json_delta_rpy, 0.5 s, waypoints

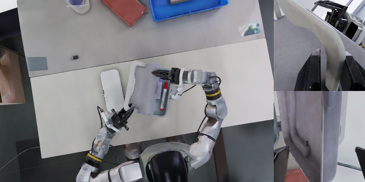R 350 -53 253, 32 85 -42, 17 38 91, 64. L 243 79 236, 55 -79 26, -72 -30 63, 15. Camera 259 50 1327, 4 -1 -100, -22 -97 0

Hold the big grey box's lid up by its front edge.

{"right": {"position": {"x": 1.4, "y": 5.2, "z": 0.7}, "rotation": {"roll": -0.7, "pitch": -0.9, "yaw": 0.6}, "grip": 0.80}, "left": {"rotation": {"roll": -0.2, "pitch": 0.0, "yaw": -0.2}, "grip": 0.09}}
